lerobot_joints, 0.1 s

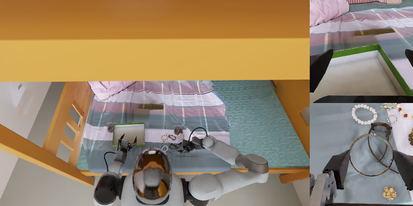R joints 6 21 -79 96 40 1 -35, 372 -191 67, 10 64 -76, 99 -17 -1, 59. L joints 101 -72 -29 -129 -12 12 -1, 410 202 201, 94 -17 -28, -18 -98 1, 98. Camera -95 -12 1428, 55 3 -83, 5 -100 0
{"right_j1.pos": 5.6, "right_j2.pos": 21.0, "right_j3.pos": -79.2, "right_j4.pos": 95.8, "right_j5.pos": 40.4, "right_j6.pos": 1.1, "right_j7.pos": -34.9, "right_grip.pos": 60, "left_j1.pos": 101.0, "left_j2.pos": -72.3, "left_j3.pos": -29.3, "left_j4.pos": -128.5, "left_j5.pos": -11.5, "left_j6.pos": 11.7, "left_j7.pos": -0.7, "left_grip.pos": 100}

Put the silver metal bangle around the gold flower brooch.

{"right_j1.pos": 5.9, "right_j2.pos": 20.2, "right_j3.pos": -79.1, "right_j4.pos": 91.0, "right_j5.pos": 40.4, "right_j6.pos": 4.6, "right_j7.pos": -38.5, "right_grip.pos": 27, "left_j1.pos": 101.0, "left_j2.pos": -72.3, "left_j3.pos": -29.3, "left_j4.pos": -128.5, "left_j5.pos": -11.5, "left_j6.pos": 11.7, "left_j7.pos": -0.7, "left_grip.pos": 100}
